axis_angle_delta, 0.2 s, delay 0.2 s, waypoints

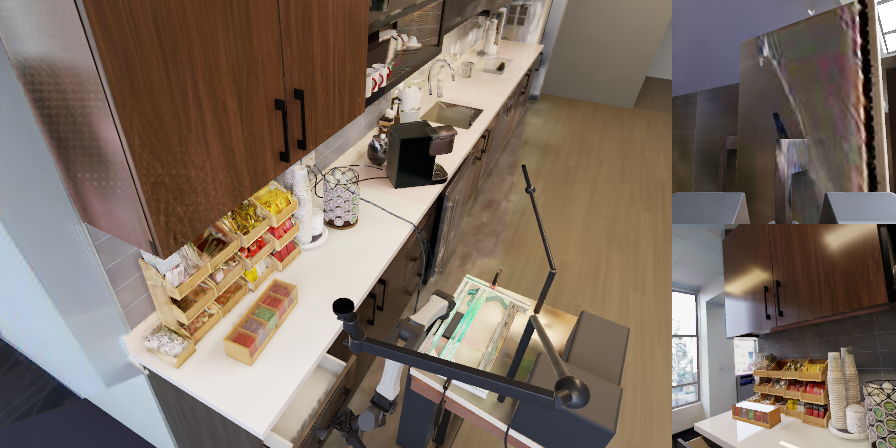R 169 493 -115, 71 51 -49, 55 4 83, 10. Camera -288 1159 1369, 45 -67 -60, -83 -56 0

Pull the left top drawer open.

position: -1.5 -0.4 0.1; rotation: -0.24 0.89 0.38 2.6; gripper: 0.0
